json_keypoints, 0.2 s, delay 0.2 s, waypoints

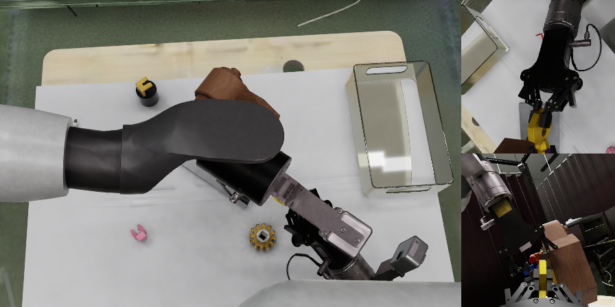R 288 -34 231, 64 60 48, 76 -55 -34, 9. L 319 12 240, 19 -14 -97, -78 57 -24, 23. Camera 112 64 964, 32 -1 -95, -3 -100 0
{"right": {"points": [211.2, -105.2, 173.3, 277.4, -25.6, 235.6, 299.3, -41.5, 226.0]}, "left": {"points": [295.7, 29.4, 357.0, 301.9, 24.5, 235.3, 335.6, -0.1, 245.6]}}

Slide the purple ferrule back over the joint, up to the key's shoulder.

{"right": {"points": [211.8, -106.2, 173.6, 280.7, -28.0, 234.0, 296.0, -39.1, 227.6]}, "left": {"points": [292.5, 25.9, 357.8, 308.1, 13.9, 239.0, 323.7, 2.4, 243.9]}}
